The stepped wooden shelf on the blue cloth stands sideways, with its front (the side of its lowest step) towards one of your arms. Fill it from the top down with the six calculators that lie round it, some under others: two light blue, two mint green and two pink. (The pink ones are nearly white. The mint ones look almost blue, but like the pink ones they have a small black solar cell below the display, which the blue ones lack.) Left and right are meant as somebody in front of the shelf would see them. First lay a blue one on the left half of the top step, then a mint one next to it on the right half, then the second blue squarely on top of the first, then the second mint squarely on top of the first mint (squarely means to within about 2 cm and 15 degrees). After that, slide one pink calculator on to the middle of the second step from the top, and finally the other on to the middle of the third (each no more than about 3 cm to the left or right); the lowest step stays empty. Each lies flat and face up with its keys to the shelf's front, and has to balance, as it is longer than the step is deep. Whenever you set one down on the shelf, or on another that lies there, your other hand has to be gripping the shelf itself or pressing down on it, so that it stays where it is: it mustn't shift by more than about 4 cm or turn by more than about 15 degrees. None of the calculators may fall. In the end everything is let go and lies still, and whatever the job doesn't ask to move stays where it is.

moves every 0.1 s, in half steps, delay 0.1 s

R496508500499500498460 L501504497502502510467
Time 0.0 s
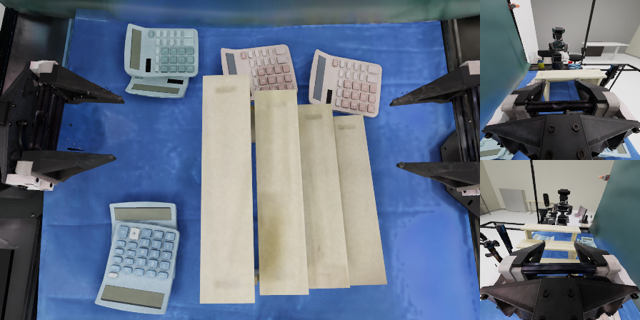C576 R548599284400503497497494600070 L462598285600506499499497400069

R491516499498500496460 L503508492503504518467
R487526499500500494460 L507508486503508529480
R485536500498500490464 L508500484504510535500
R482538499498500490477 L511506478503512540500
R482540499498500490495 L512506476502512540500
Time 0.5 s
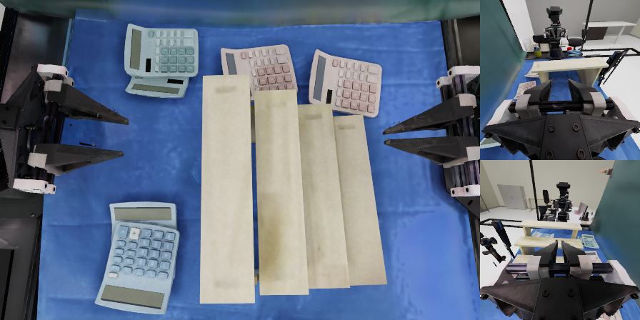C576 R546603284400507498497494600003 L462603283596528495495501400037

R482538499498500490500 L514512471503512540500
R484538498498500490500 L514514466505512539500
R484538498497498488500 L514518460510512539500
R483538496497498488500 L512522456513512538500
R484540498497500488500 L513524453519508535500
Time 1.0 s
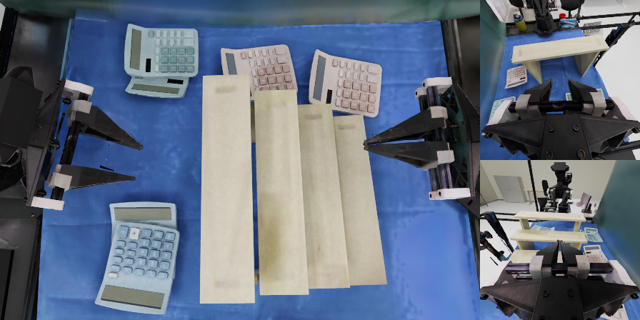C576 R542611283401514497497496600000 L465610276582557490487500401037

R484536498498500490500 L514526451521506535500
R484534498498500490500 L515526446528502532500
R484534498498500490500 L515524442531500528500
R483532496498500490500 L510524435532496526500
R485530495499500492500 L507526434531494522500
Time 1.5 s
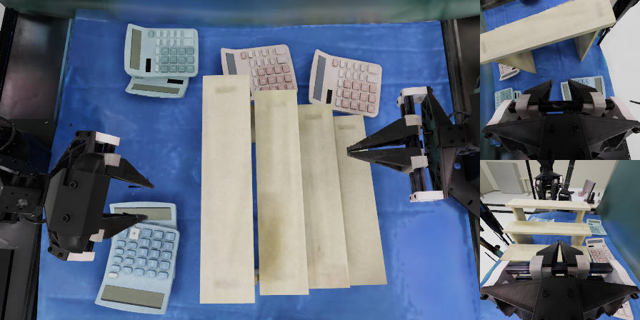C576 R539621284403525497497497600000 L466622263558581501483514402037

R488516492 L507514454523496514500
R486512493498500496500 L502512454522494512500
R484514493498500494500 L496518448524490512500
R486512493 L494516448522494511500
R482508494498500496500 L489514446522494511500
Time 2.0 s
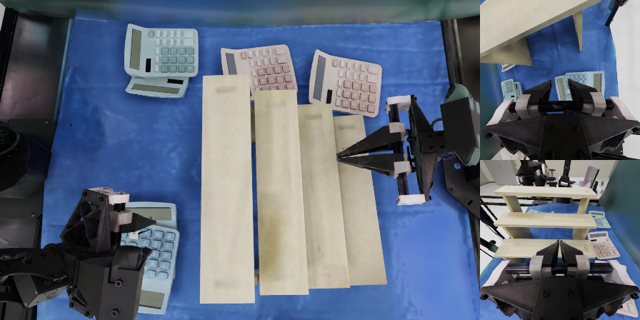C576 R537628283405532498497498600000 L465631251543588522484531406037

R480506493498500496500 L488518444522490512500
R482504492498500496500 L487514447521490509500
R482506494498498494500 L483518444521490509500
R482506492500498494500 L481518443524488510500
R482504494500500496500 L482516445521490509500
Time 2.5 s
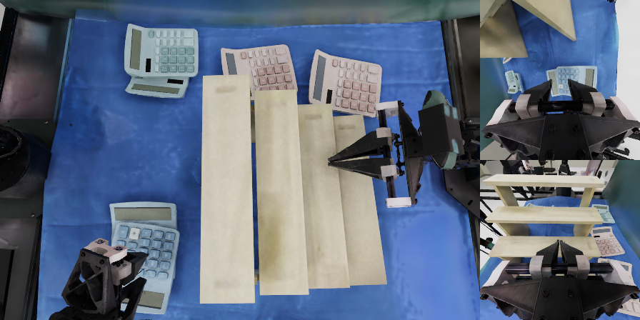C576 R535633283408539498497499600000 L461639240531586541486546413037

R484506493499500498500 L478520442521490509500
R486510493497500499500 L477522440521488509500
R487510495 L478520442521488509500
R487506495 L481520449519490509500
R489504494 L482518457518490506500
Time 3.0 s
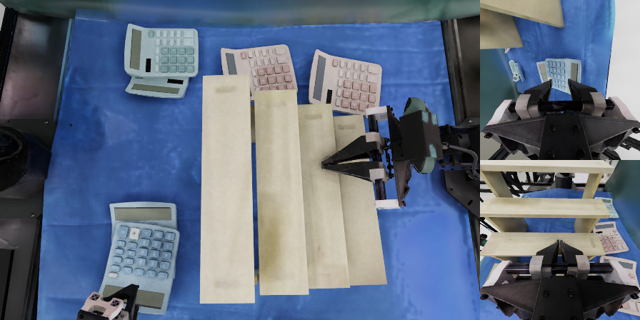C576 R533638283410543499498499600000 L455648228518579558486561422037

R491504495 L486512467515490505500
R495502493 L489506472512492504500
R498502494 L493498479507494501500
R500504496 L496494484506494498500
R502506495 L497492486504494498500
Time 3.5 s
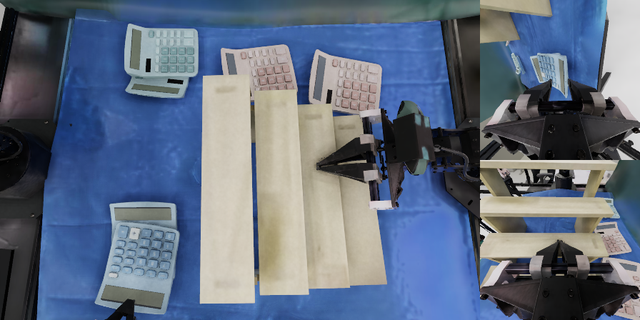C576 R532640283409542499498499600000 L452656222510572569485569430037

R502506495 L497492486504496498500
R503506497 L495490489504496498500
R505508496 L495488489504496498500
R504510494 L497488488503496497500
R507512495 L497486488
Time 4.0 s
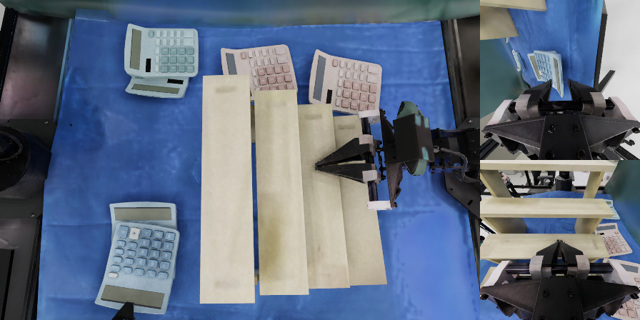C576 R531640283408540499498499600000 L451659221506568573484573433037

R507512495 L501480491
R507512495 L501476493
R507512495 L504476494
R508510494 L504476494
R508512494500498494500 L502476495
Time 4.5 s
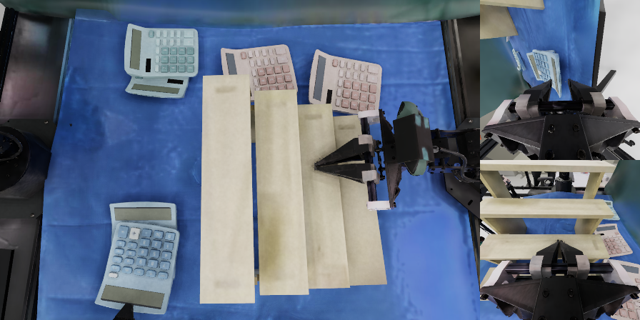C576 R531640283408539499498499600000 L450660220505567574484574434037

R508510494 L502478495
R507508495 L503480497
R507510495 L505482496
R507510495 L504486498
R505510496 L502494499
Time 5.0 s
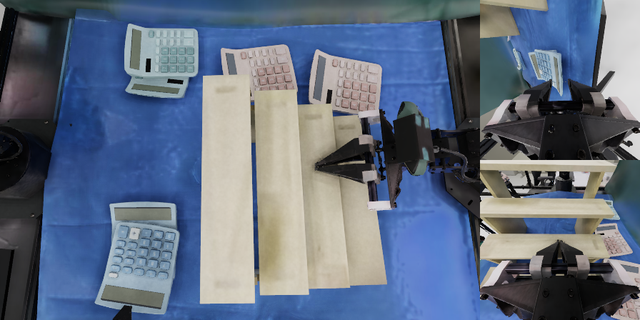C576 R531640283408540498498499600000 L451658220506568573486573433037

R506510498
R506510498
R507510495
R505510496 L500510511
R506510498 L499518520499500498500
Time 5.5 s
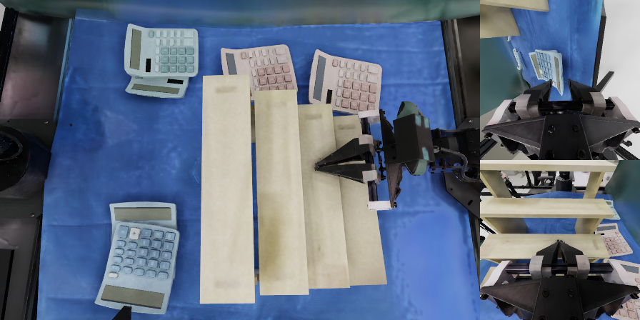C576 R531640283408540498498499600000 L451657220507568573486573433037

R507510495 L496524528498498496500
R505510496 L496524528
R506510498 L498520527
R507510495 L498518527502498499500
R506508498 L500518526
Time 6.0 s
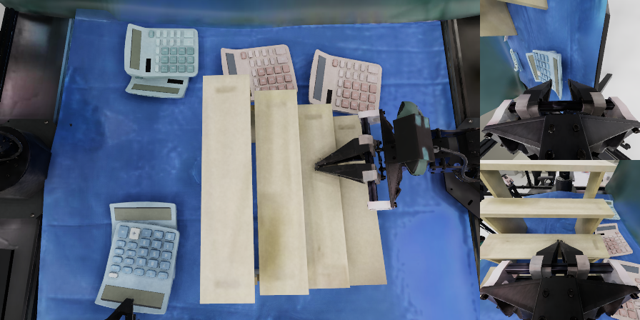C576 R531640283408540498498499600000 L450661223509570571489572431037

R505510496 L499518524
R505510496 L498518527500498500500
R505510496 L498514522
R505510496 L498510516
R505510496 L499506513
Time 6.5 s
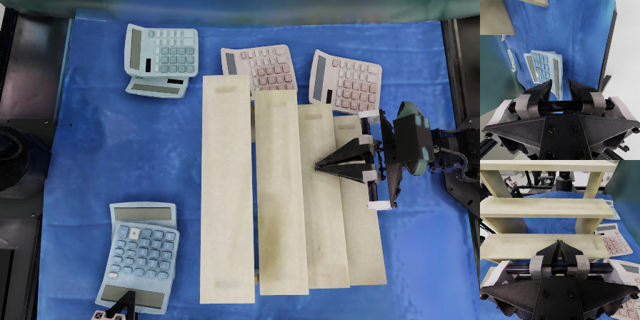C576 R531640283408540498498499600000 L450663225510571570490571430037

R505510496 L499506513
R506510498 L498504512
R507510495 L498506510
R505510496 L500504504
R506510498
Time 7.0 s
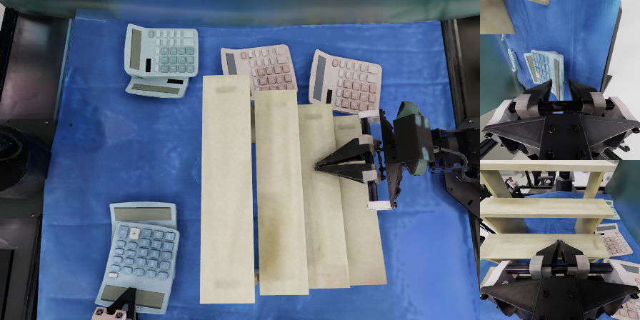C576 R531640283408540498498499600000 L450663226509570571490571431037

R505510496
R507510495
R505510496
R506510498 L498502501500500500463
R507510495 L498502501501500502463
R505510496 L500500500500500500478
R507510495 L500500500500500500485
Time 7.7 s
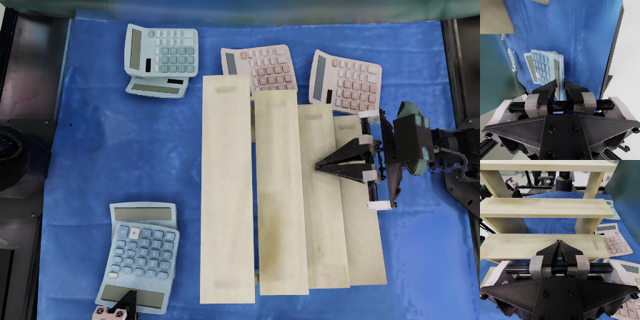C576 R531640283408540498498499600000 L450664227509570571490571431016

R505508496 L500500500500500500485
R506510498 L502500499500500500485
R507510495 L500474500
R505510496 L498448501500504500490
R507510495 L497410508500518500490
R505510496 L495386515501532502490
R507510495 L491380521501540502490
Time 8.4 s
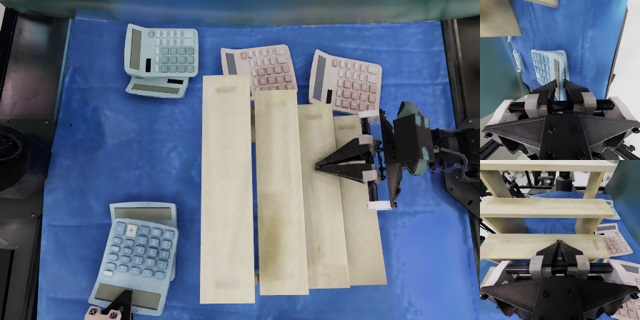C576 R531640283408540498498499600000 L450654228512570571485572432016

R507510495 L487384521502544499490
R505510496 L486384523502544499490
R507510495 L486386523504546498490
R505510496 L491384525503544497490
R507510495 L493384525500544496490
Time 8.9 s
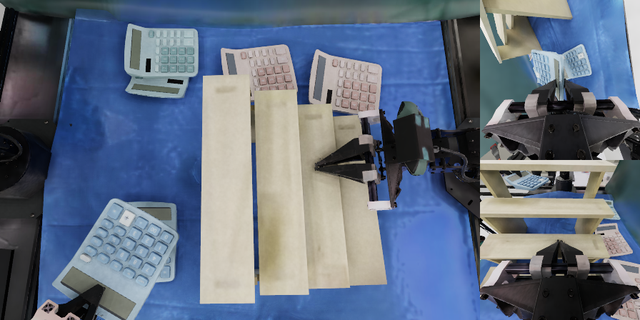C576 R531640283408540498498499600000 L448629233533570563462571441016

R505510496 L502388525498544496490
R506510498 L511392528498544496490
R507510495 L532412530497544497490
R505510496 L548430532495542498490
R505510496 L568454533496540500490
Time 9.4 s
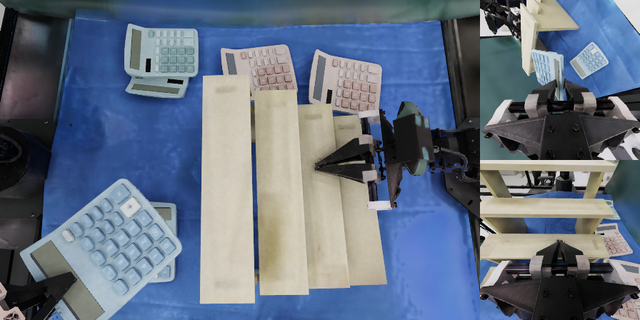C576 R531640283408540498498499600000 L450606239552572546444570456016

R506510498 L578468531496540500490
R505510496 L558484519497526499490
R505510496 L558492515498528501490
R506510498 L564498515500536504490
R505510496 L576500516499540507490
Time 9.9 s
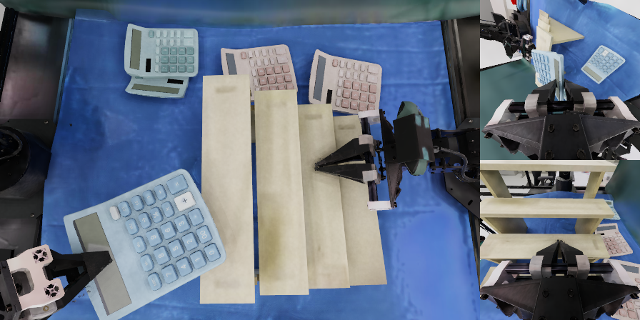C576 R531640283408540498498499600000 L463600245561574529432567471016

R507510495 L574502517498538505490
R505510496 L551504507497526503490
R505510496 L542500502496522502490
R505510496 L540500497496524500490
R506510498 L541500500496522500490
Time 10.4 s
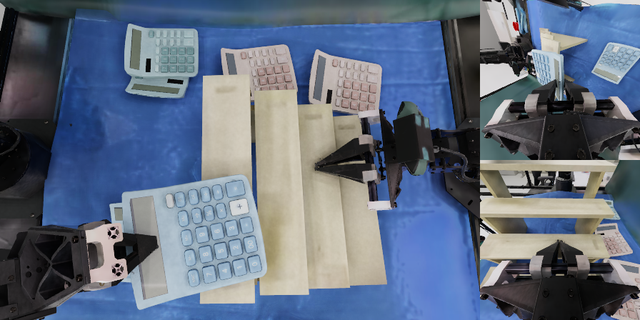C576 R531640283408540498498499600000 L475600250562577514424564487016

R506510498 L538498502495518498490
R505510496 L525500498497512499490
R506510498 L522500495497508499490
R505510496 L521500493497510499490
R505510496 L524502495497510497490
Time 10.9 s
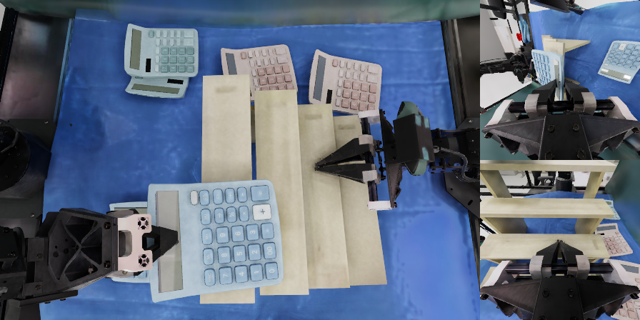C576 R531640283408540498498499600000 L480600251563577507423564495016

R505510496 L524502496497510497490
R506510498 L523506499497508499490
R507510495 L520508496499508498490
R506510498 L515508494
R506510498 L512506493
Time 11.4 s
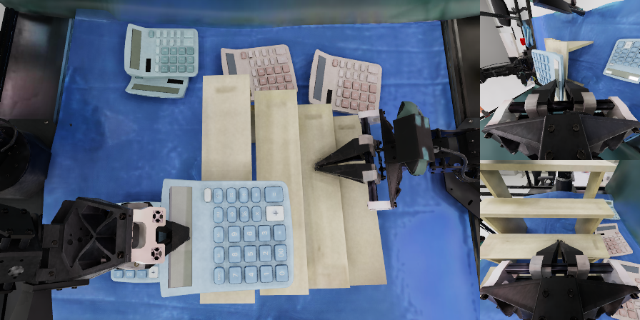C576 R531640283408540498498499600000 L483600252565576502424565498016

R506510498 L509504490
R505510496 L510506492
R505508496 L510502492
R505510496 L508504494
R505510496 L507504495
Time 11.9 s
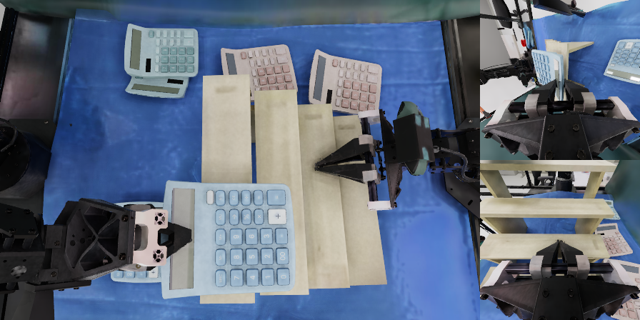C576 R531640283408540498498499600000 L483601252565576501424565499016

R506510498 L505500496
R505510496
R505510496 L502496499
R505510496 L501496497
R507510495 L502496499
R505510496 L502496499
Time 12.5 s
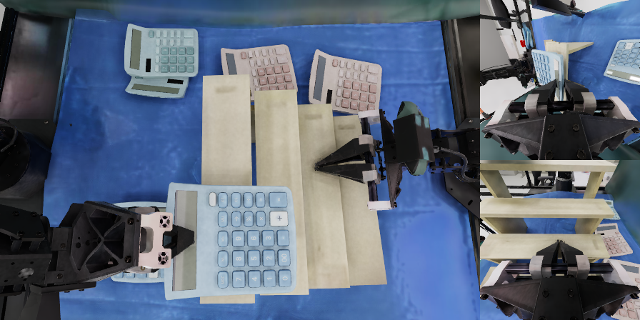C576 R531640283408540498498499600000 L484601251565576501424565499016

R506510498
R505510496
R505510496
R506510498 L500508500
R506510498 L503514501499500503490
R505510496 L501520502
R506510498 L499526503
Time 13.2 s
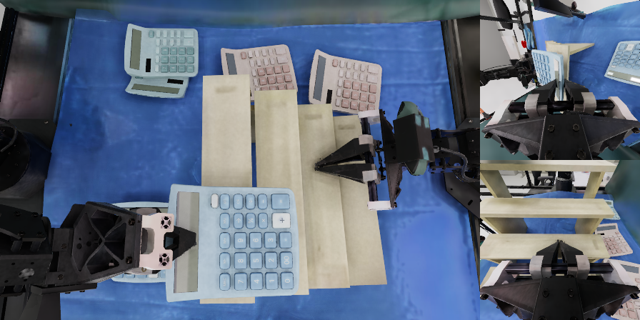C576 R531640283408540498498499600000 L485601251565576500424565499016

R507510495 L497530503
R505510496 L495534504
R505510496 L496530506500498506490
R506508498 L496524506
R505510496 L495518504
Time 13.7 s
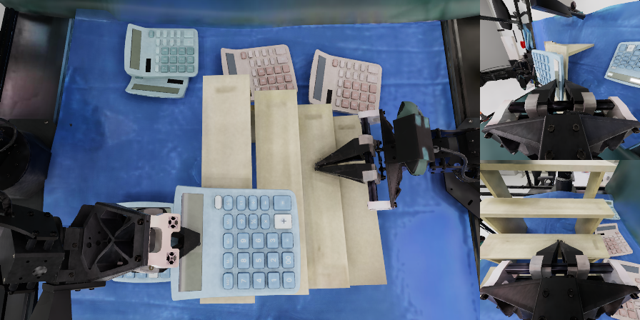C576 R531640283408540498498499600000 L485604251565576500424565498016

R505510496 L494514502
R505510496 L493516503
R505510496 L493514503
R507510495 L494512502
R505510496 L496506502
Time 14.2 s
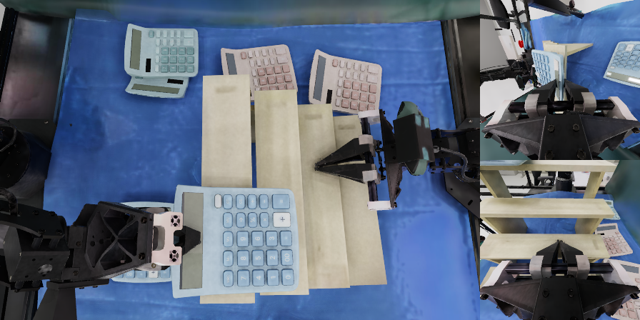C576 R531640283408540498498499600000 L485605251564577500423564498016

R507510495 L496504500
R505510496
R506510498
R505510496
R505510496
R505510496 L498498501500500500521
R505510496 L497498499500500500521
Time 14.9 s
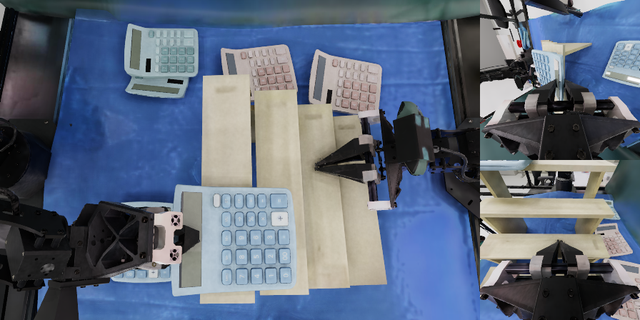C576 R531640283408540498498499600000 L485606252563577501423563498017

R505510496 L499496498499500498517
R507510495
R505510496
R506510498
R505510496 L483476501
R505510496 L462452498
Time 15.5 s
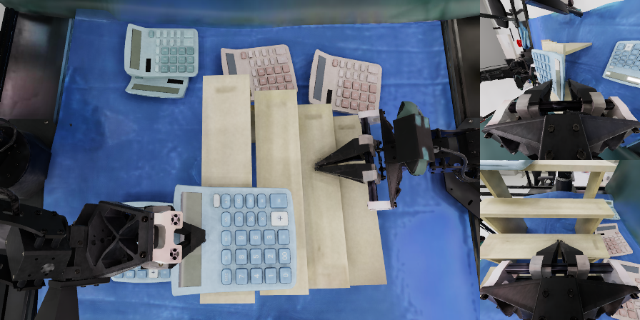C576 R531640283408540498498499600000 L484606252563577501423563498036

R505510496 L459456526502498495500
R505510496 L465464551504496490500
R505510496 L469480571506494489500
R505510496 L474504580511492489500
R507510495 L480518582510490487500
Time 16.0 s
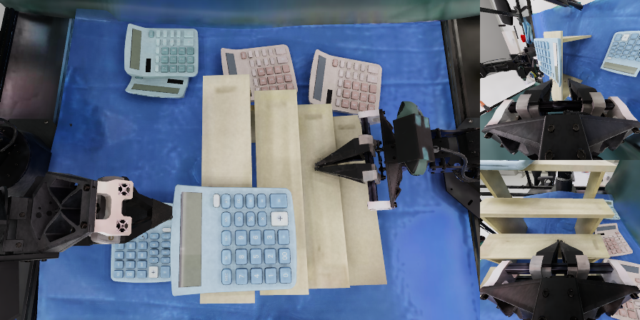C576 R531640283408540498498499600000 L476599260567574504426568498036

R505510496 L482528583513490488500
R507510495 L490520560508492492500
R507510495 L489526558508492494500
R505510496 L487534564512492493500
R505510496 L484540576513490490500
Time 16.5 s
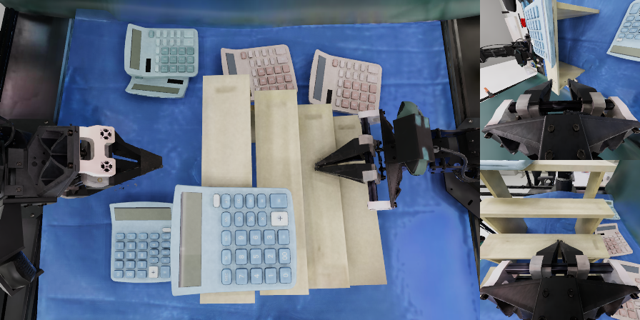C576 R531640283408540498498499600000 L472603274573567512432574498036

R506510498 L489530557510492494500
R505510496 L488534555509490496500
R505508496 L488542559511490495500
R506510498 L486548571511488495500
R507510495 L490538554510490498500
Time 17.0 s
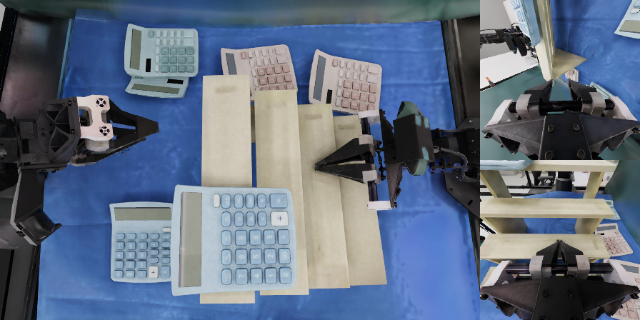C576 R531640283408540498498499600000 L468610288576561522437578500036

R505510496 L487540553509490501500
R506510498 L484548556511492500500
R506510498 L481554569511488500500
R505510496 L486542551507490501500
R505510496 L484542550505492502500
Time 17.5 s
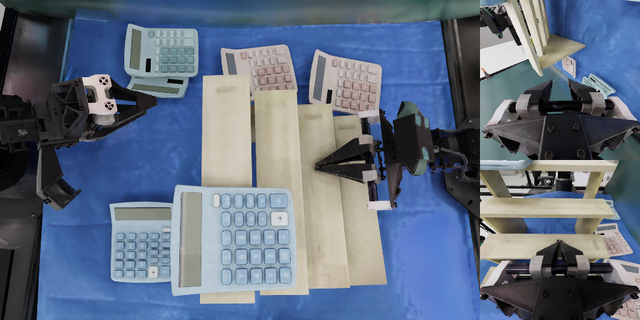C576 R531640283408540498498499600000 L465618299576557531439579502036

R505510496 L477546555505494502500
R505510496 L471554566508492503500
R506510498 L478542550505492502500
R505510496 L475542545503492503500
R505510496 L470546549504494505500
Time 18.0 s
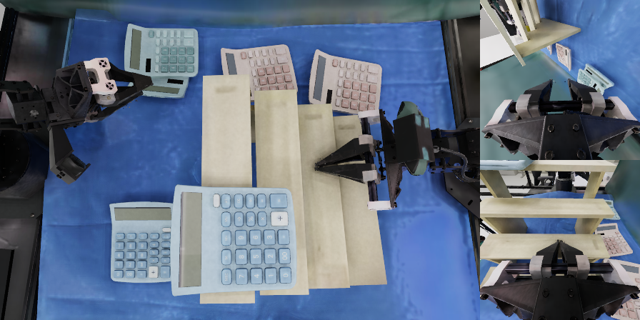C576 R531640283408540498498499600000 L460626311574555538440580502036

R506508498 L461554562504490505500
R505510496 L470540547502490504500
R505510496 L468544543500490504500
R506510498 L464548545500492506500
R506510498 L453554558500488506500
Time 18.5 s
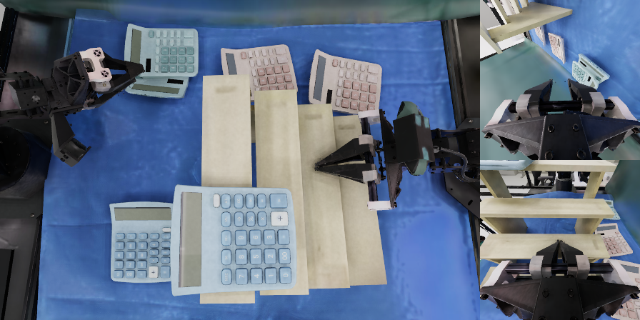C576 R531640283408540498498499600000 L453633321572554544439580502036

R505510496 L465540540499492507500
R505510496 L466542538497494508500
R505510496 L460552540496494510500
R505510496 L449558554496488510500
R505510496 L463544537497490508500
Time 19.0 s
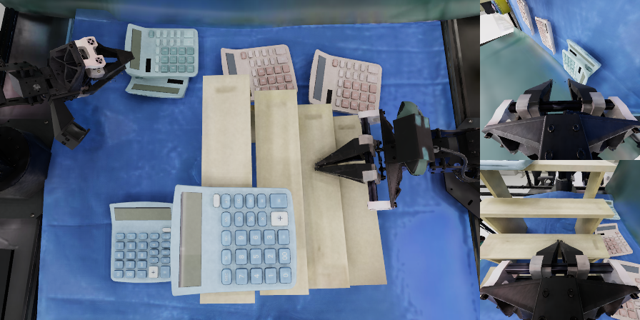C576 R531640283408540498498499600000 L445641332567555549437578500036

R505510496 L472544531492494506500
R505510496 L476546531489496505500
R505510496 L470546538490494506500
R505508496 L476540531492496506500
R505510496 L485530526493498503500
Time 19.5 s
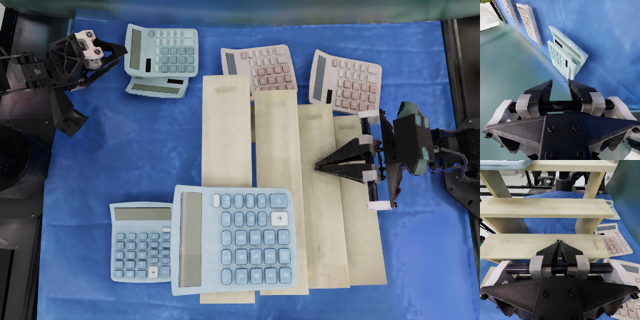C576 R531640283408540498498499600000 L439649339563559550434575495036

R505508496 L492522523492500501500
R505510496 L495522519492500501500
R506510498 L497520519492500501500
R505510496 L497520519492502501500
R505510496 L496518517492502501500
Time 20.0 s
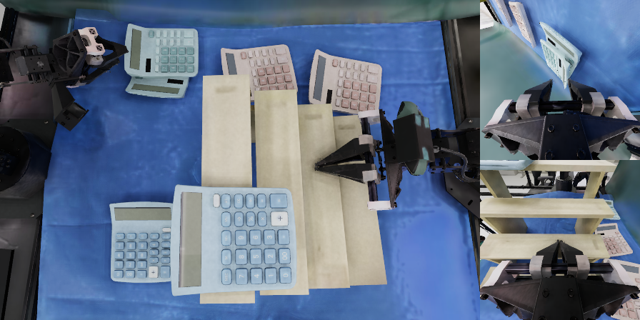C576 R531640283408540498498499600000 L437653342563562546433574493036

R505510496 L496518517492500501500
R507510495 L498516516494500500500
R507510495 L498510512
R505508496 L498506510
R506510498 L497504508
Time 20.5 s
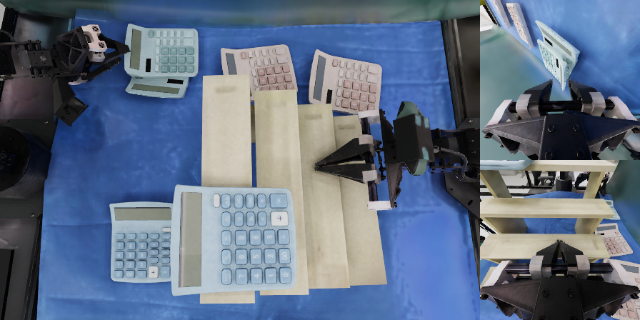C576 R531640283408540498498499600000 L437656344564564543432573492036

R505510496 L497504508
R505510496 L496506506
R505510496 L497504508
R505510496 L499502503
R505510496
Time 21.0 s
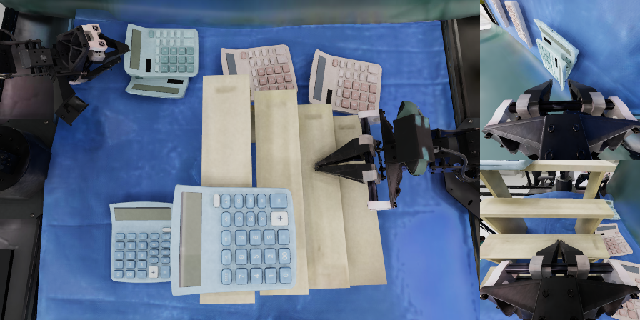C576 R531640283408540498498499600000 L437657345564564542432573491036

R505510496
R505510496
R505510496 L508512510
R507510495 L513522516501498502500
R505510496 L515524515
R506510498 L518518512
R507510495 L515516509498500501500
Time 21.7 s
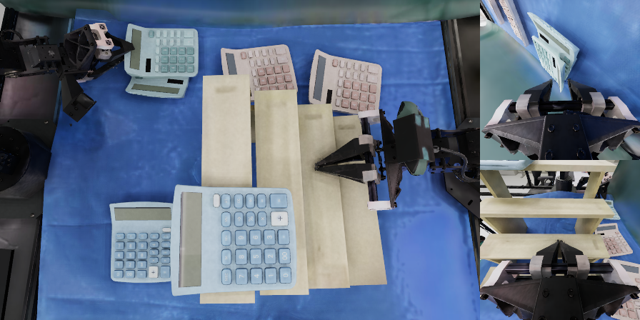C576 R531640283408540498498499600000 L438660348562565544432572490036

R505510496 L512512508
R506510498 L511512506
R506510498 L511512506501500502500
R505510496 L512512504
R505510496 L512508502
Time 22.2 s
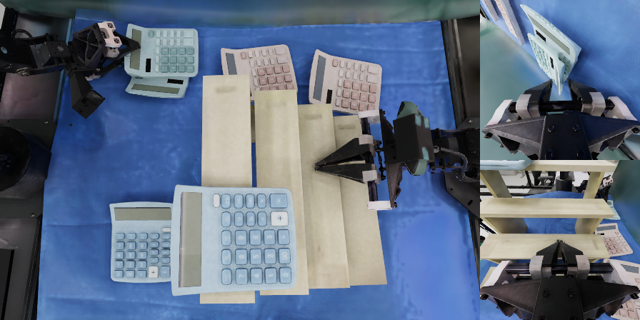C576 R531640283408540498498499600000 L440663350561566544431572489036

R505510496 L506506500
R505510496 L506500498
R505510496 L503500497
R505510496 L505500496
R505510496 L504500494
R506510498 L503500497
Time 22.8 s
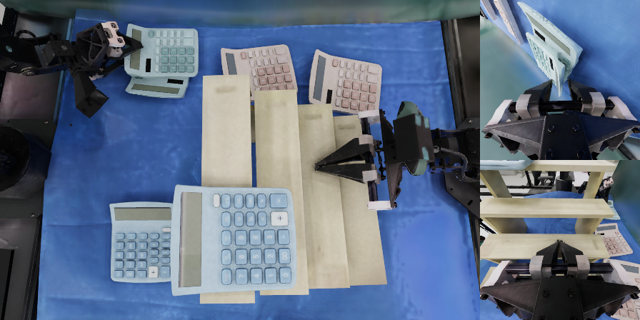C576 R531640283408540498498499600000 L441664351561566544431572489036

R506510498 L504498498
R505510496
R505510496
R505510496
R506510498
R506510498 L499500498498500501464
R506510498 L500498500500500500464
R505510496 L498500501500500500478
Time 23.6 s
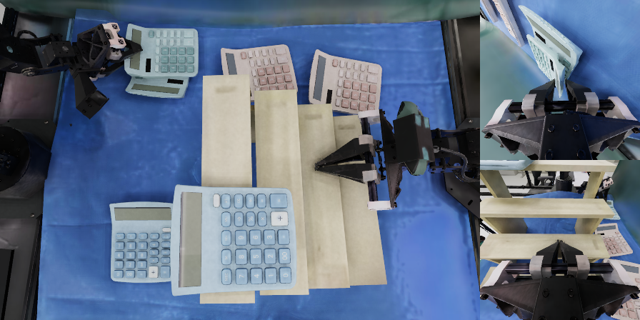C576 R531640283408540498498499600000 L441664350561566543431571489019

R505510496 L498498501500500500484
R505510496 L501496502502500499484
R505510496 L500498500500500500484
R505510496 L501482502
R506510498 L500468500
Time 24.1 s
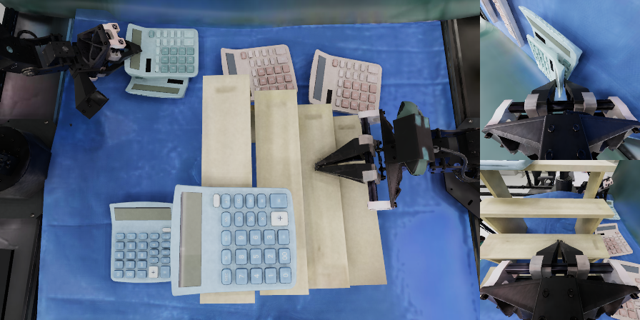C576 R531640283408540498498499600000 L441664350561566543431571489016

R505510496 L516438491505500496490
R506510498 L529418481508500494490
R505510496 L548402465511500491490
R505510496 L555398456513500488490
R505510496 L558396452512498487490
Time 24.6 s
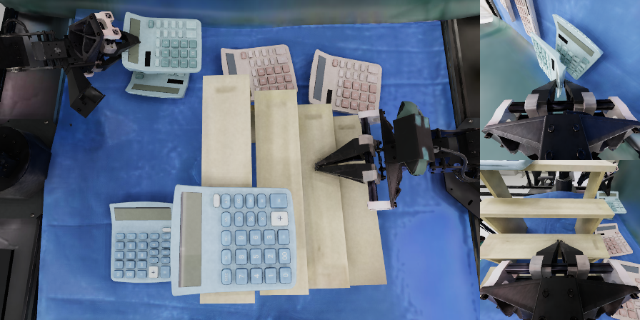C576 R531640283408540498498499600000 L446649346563562546434575490016

R506510498 L558394452509494485490
R505510496 L555390456509492485490
R506508498 L552386459509492485490
R505510496 L550384458505492485490
R505510496 L548386454500490485490
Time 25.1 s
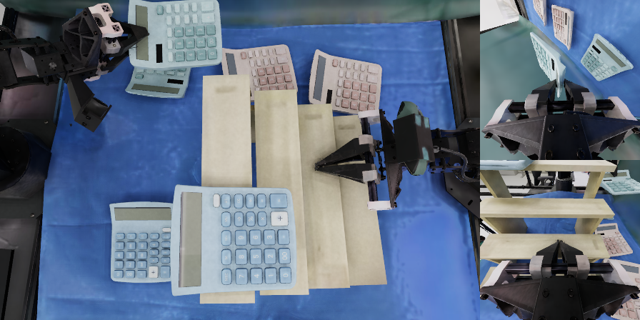C576 R531640283408540498498499600000 L458626335567551554443582494016

R506510498 L550396438497496488490
R505510496 L552402427499502492490
R505510496 L547426424497506499490
R505510496 L542446429495506504490
R506510498 L539460432495508509490
